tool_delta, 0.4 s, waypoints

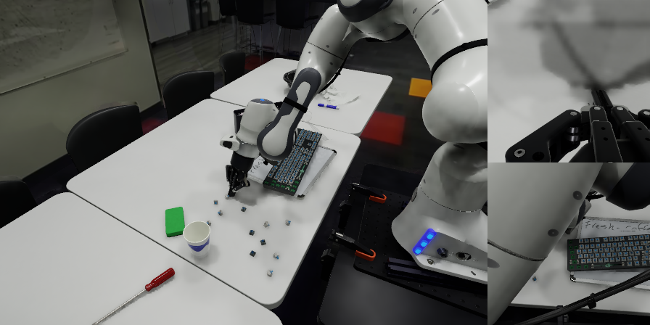R -55 672 708, -29 94 -17, 50 0 -87, 5. Camera 689, -1 60 80, 100 2 0

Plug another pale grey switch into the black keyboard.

R493500480500500500495
